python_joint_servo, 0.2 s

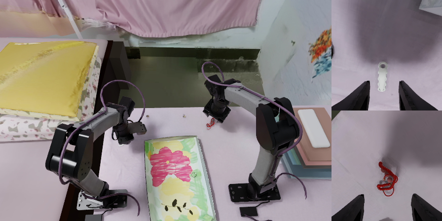R joints 19 110 78 -57 0 59, 333 -192 63, 1 1 -100, -64 -77 -1, 49. L joints -19 96 56 -52 0 51, 251 224 47, -3 2 -100, -94 -34 2, 30. Camera -107 43 912, 50 -1 -86, -4 -100 -2
right.servo_j([0.339, 1.923, 1.357, -0.992, 0.000, 1.031])
right.gripper.move(0.049)
left.servo_j([-0.337, 1.680, 0.977, -0.907, -0.005, 0.887])
left.gripper.move(0.030)

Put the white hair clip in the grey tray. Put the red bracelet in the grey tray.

right.servo_j([0.353, 1.996, 1.292, -0.881, -0.003, 1.028])
right.gripper.move(0.050)
left.servo_j([-0.289, 1.667, 0.869, -0.786, -0.005, 0.980])
left.gripper.move(0.031)
